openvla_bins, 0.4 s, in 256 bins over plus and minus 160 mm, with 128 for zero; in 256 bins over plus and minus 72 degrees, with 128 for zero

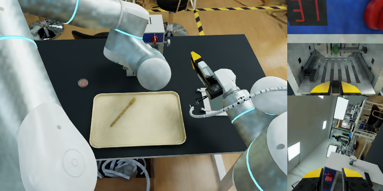R 192 -148 934, -38 -81 44, 18 40 90, 32. L 3 -161 1068, -7 -35 93, 100 -5 6, 12. Camera 857, 1 -62 -79

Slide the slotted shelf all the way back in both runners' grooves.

128 128 128 128 128 128 58 128 125 131 128 128 128 0
